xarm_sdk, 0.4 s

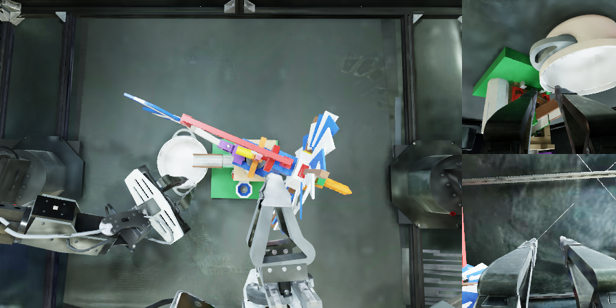R -3 -41 416, 99 13 1, -1 -3 100, 22. L -11 100 87, 32 -39 -86, 79 61 2, 18. Camera 2 -4 694, 9 2 -100, 1 -100 -2
right.set_servo_cartesian([-2.5, -40.6, 415.7, 89.5, -1.6, 97.5])
right.set_gripper_position(307)
left.set_servo_cartesian([-11.1, 100.4, 86.8, 178.6, 30.2, 127.1])
left.set_gripper_position(248)

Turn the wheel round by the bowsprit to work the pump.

right.set_servo_cartesian([-2.6, -40.5, 415.6, 89.5, -1.5, 97.5])
right.set_gripper_position(317)
left.set_servo_cartesian([-12.5, 99.3, 89.4, 178.7, 30.3, 126.6])
left.set_gripper_position(259)
